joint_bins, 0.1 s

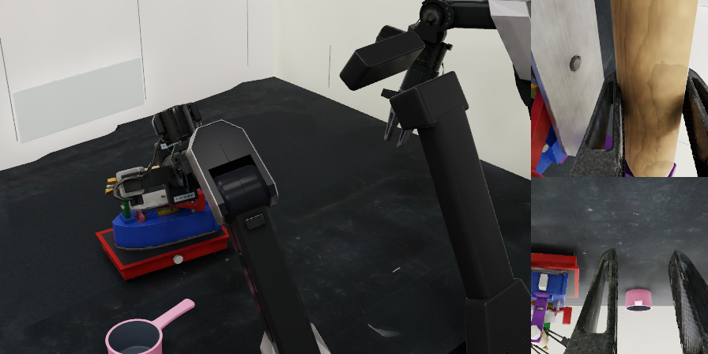R joints 14 89 -105 74 19 106, 318 -216 178, 4 44 -90, -100 7 -1, 31. L joints -20 95 -81 -9 11 -83, 523 171 165, 83 -23 -51, 49 -13 86, 32. Camera -491 881 843, 64 -60 -49, -68 -73 0

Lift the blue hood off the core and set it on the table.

128 128 128 128 128 128 85 127 128 126 130 129 127 37
